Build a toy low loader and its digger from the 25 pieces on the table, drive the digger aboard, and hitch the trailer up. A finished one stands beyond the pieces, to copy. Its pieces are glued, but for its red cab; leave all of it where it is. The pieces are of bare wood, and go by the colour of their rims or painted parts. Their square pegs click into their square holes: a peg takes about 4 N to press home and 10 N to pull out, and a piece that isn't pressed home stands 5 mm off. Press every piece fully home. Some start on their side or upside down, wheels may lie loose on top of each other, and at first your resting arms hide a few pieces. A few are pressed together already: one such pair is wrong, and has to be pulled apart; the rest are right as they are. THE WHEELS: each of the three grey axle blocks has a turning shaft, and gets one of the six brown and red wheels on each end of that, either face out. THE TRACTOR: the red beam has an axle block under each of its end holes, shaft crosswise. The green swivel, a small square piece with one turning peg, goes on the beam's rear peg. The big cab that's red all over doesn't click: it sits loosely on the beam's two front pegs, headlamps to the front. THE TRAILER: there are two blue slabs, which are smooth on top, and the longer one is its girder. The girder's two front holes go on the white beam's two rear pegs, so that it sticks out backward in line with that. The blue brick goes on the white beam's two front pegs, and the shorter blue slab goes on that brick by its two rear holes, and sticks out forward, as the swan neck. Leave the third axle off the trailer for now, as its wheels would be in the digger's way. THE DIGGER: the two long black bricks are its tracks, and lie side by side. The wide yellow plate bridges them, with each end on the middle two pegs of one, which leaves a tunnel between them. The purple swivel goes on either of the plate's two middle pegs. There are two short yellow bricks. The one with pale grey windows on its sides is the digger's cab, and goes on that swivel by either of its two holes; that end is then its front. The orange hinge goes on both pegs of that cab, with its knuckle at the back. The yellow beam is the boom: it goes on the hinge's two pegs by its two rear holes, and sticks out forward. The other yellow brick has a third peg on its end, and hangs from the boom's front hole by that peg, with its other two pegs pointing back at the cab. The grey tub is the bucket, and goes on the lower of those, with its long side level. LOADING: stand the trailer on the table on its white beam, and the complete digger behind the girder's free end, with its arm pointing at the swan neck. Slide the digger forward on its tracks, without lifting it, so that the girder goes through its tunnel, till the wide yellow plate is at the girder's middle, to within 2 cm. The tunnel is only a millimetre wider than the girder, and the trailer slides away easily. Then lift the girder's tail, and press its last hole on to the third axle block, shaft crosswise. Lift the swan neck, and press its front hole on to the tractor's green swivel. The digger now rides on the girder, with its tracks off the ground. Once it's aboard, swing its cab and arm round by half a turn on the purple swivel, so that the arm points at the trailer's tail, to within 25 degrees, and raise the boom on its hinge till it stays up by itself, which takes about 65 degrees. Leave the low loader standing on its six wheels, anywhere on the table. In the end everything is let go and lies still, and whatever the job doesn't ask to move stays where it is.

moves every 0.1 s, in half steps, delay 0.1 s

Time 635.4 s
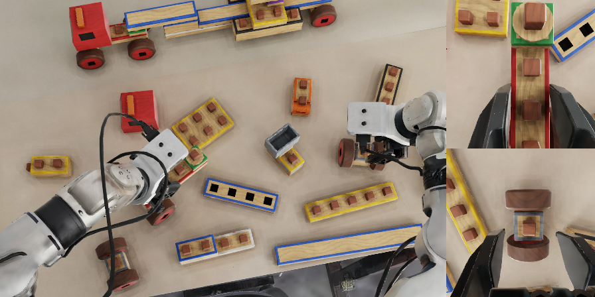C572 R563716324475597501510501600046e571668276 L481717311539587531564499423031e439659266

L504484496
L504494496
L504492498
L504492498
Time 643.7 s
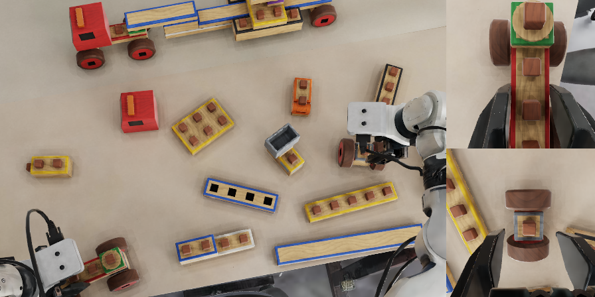C572 R563716324475597501510501600046e571668276 L448719272549585518539497408031e429655224

L500506500
L500504500
hold
hold
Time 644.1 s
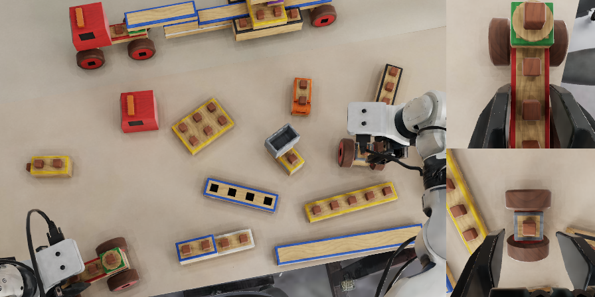C572 R563716324475597501510501600046e571668276 L448720272550585518539497408031e429655224

hold
L500502500
L500504500
L498506498
L496510496500500502490
L494512495498500504490
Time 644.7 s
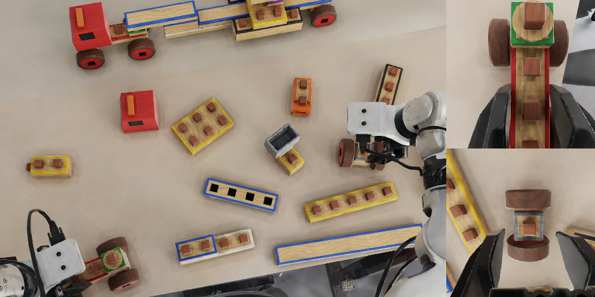C572 R563716324475597501510501600046e571668276 L448720272550584519538498408031e429655225

L493516493495498506490
L491516491493498505490
L489518491493498505490
L491512491
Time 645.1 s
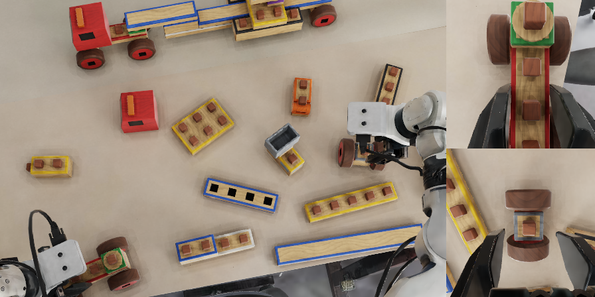C572 R563716324475597501510501600046e571668276 L448722272550585518538498407031e429655225

L491512491496498504490
L491512491495496506490
L491512491493496505490
L489512491493496505490
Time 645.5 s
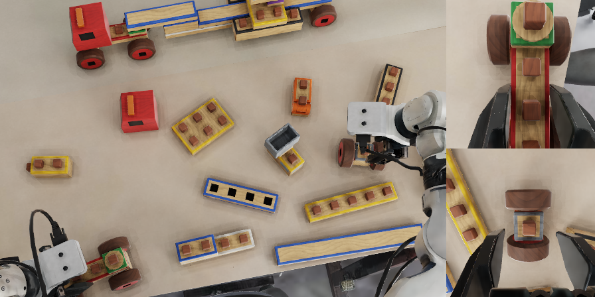C572 R563716324475597501510501600046e571668276 L448722272550585519537499407031e429655226

L489512491494496503490
L489512491494496503490
L489510491494496503490
L489512491493496505490
